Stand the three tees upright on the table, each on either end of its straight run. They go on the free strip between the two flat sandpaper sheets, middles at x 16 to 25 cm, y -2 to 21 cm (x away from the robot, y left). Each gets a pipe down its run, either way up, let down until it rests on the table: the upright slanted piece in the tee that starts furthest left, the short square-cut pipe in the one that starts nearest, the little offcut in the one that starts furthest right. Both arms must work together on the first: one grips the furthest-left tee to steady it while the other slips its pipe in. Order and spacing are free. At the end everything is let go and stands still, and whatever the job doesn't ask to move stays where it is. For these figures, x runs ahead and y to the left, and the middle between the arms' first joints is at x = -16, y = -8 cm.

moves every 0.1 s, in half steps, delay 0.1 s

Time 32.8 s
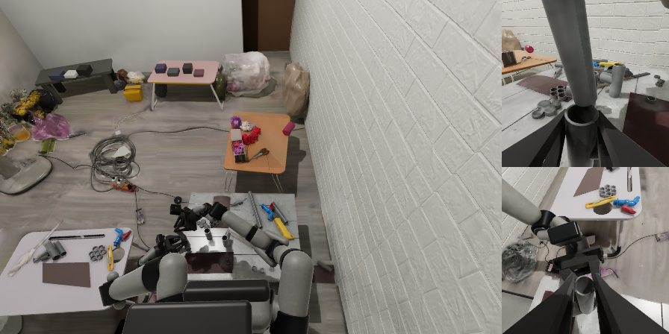C551 R409752362421554470476518596021e521727328 L417776363590499544544500410029e386712293

R497510497
R498512495
R495510496
R494510498
R492510499
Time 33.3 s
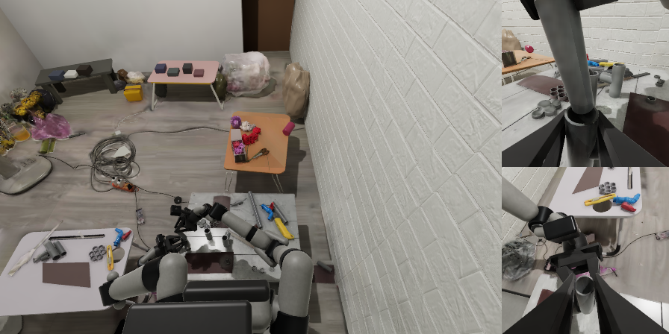C551 R409754363422555470476517596021e521727328 L417776363590499544544500410029e386712293

R492512499
R496514499
R501518498499500502490
R510522495502500511490
R515522495506502519490
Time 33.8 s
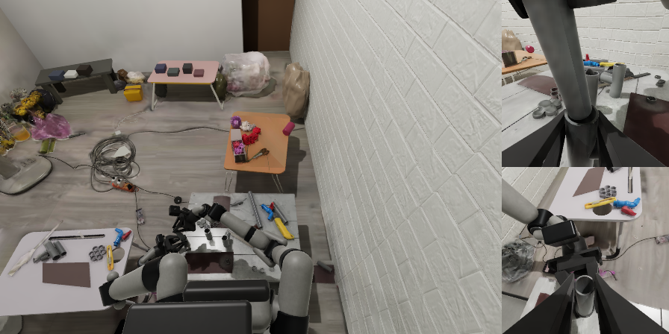C551 R407754362420552470474515595021e520727327 L417776363589499545545500411029e386712293

R522528493505502521490
R519528494505502521490
R517536495505502517490
R515544495504502514490
R512556496501502509490
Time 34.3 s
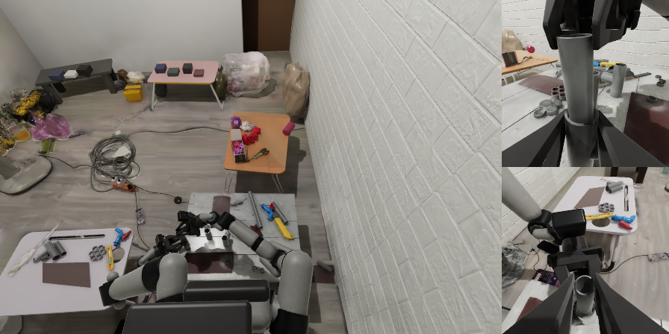C551 R410758361412538472471503596021e526735321 L417776363589499545545501411029e386712293

R511570500
R511566500498504495490 L505500498
R509552499496504494490 L507500498
R504522499 L507500498
R504514499 L507500498
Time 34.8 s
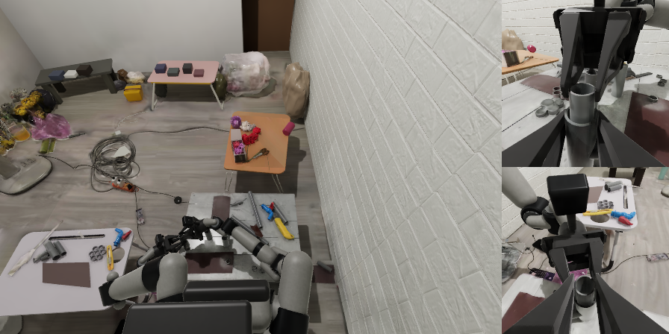C551 R411768361410536473472501596021e526738317 L416776363589500545545501411029e386712293

R503510499 L505500498
R503510499 L505500498
R503512499 L505500498
R503510499 L506498500
R503510499 L504500499
R503506499 L505500498
R503506499 L505500498
